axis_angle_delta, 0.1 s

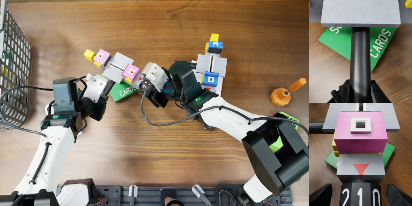R 349 66 106, 40 73 -55, 87 -48 0, 62. L 311 212 95, 57 -32 -76, -49 -87 0, 20. Camera 30 32 906, 30 1 -95, 0 -100 -1

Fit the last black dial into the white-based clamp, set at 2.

right position: -1.3 -2.2 1.8; rotation: -0.18 0.19 -0.97 3.4; gripper: 8.4
left position: 0.0 0.0 0.0; rotation: 0.42 0.58 -0.70 0.2; gripper: 1.4
